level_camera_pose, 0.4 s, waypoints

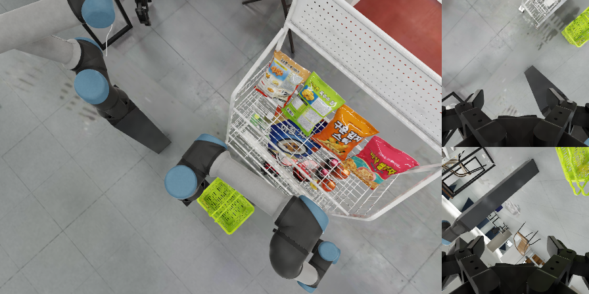R 274 1338 -160, -84 34 43, -6 72 -69, 85. L -255 816 625, 1 100 2, 3 2 -100, 85. Camera 2031, 0 99 17, 100 0 0
R569835210416534543494572431085 L436704406501600502503502400085

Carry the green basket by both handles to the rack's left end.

R552887213412528538509589456085
